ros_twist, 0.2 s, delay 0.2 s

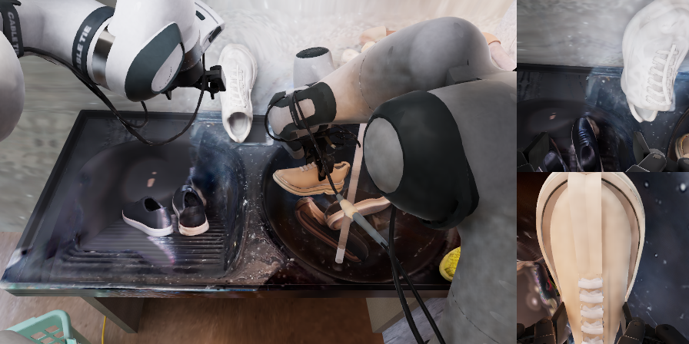R 567 -175 -31, -14 -16 -98, 89 41 -19, 59. L 569 137 231, 43 3 -90, 4 -100 -1, 89. Camera -2 7 707, 61 -2 -79, -1 -100 2

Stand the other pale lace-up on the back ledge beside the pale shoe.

right_twist: {linear: {x: -0.001, y: -0.002, z: 0.001}, angular: {x: 0.00, y: 0.00, z: 0.00}}
right_gripper: {position: 0.018}
left_twist: {linear: {x: 0.000, y: 0.000, z: 0.000}, angular: {x: 0.00, y: 0.00, z: 0.00}}
left_gripper: {position: 0.089}
